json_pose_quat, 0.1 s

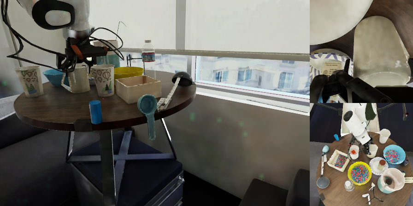R 500 107 73, 15 45 -88, -95 32 0, 87. Camera 55 -603 234, 76 54 -36, 57 -82 -3
{"arm": {"position": [0.500, 0.107, 0.073], "rotation": [0.198, -0.566, 0.787, 0.144], "gripper": 0.087}}

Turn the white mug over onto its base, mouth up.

{"arm": {"position": [0.503, 0.106, 0.072], "rotation": [0.198, -0.567, 0.787, 0.142], "gripper": 0.088}}
